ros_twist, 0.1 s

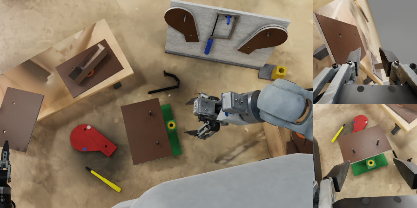R 263 -74 282, 17 59 -79, 96 -26 0, 80. L 311 475 186, 98 -16 -12, 5 -39 92, 34. Camera 112 45 1191, 22 -5 -97, -21 -98 0

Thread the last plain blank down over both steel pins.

right_twist: {linear: {x: 0.000, y: 0.000, z: 0.000}, angular: {x: 0.00, y: 0.00, z: 0.00}}
right_gripper: {position: 0.080}
left_twist: {linear: {x: -0.112, y: -0.030, z: -0.101}, angular: {x: -0.55, y: 0.33, z: 0.38}}
left_gripper: {position: 0.034}
